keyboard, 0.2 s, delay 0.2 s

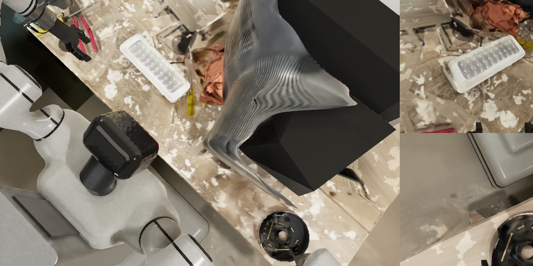R 267 1272 -105, 0 100 0, -38 0 92, 31. L -332 1213 493, 51 84 -21, 15 -32 -93, 62. Camera 1345, 0 98 20, 100 0 0

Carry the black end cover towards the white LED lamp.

R> f9 q1 x12
